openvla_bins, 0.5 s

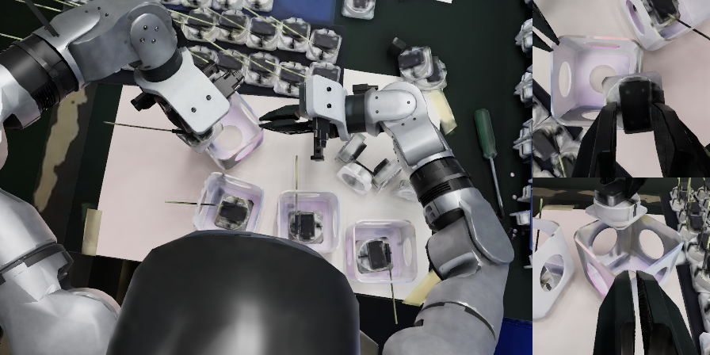R 2 -73 646, -95 4 31, 1 -98 18, 4. L -87 -69 613, 23 46 86, -74 66 -15, 22. Camera 703, 0 -18 -98

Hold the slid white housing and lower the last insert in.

128 128 128 128 128 128 10 141 127 128 128 128 134 0
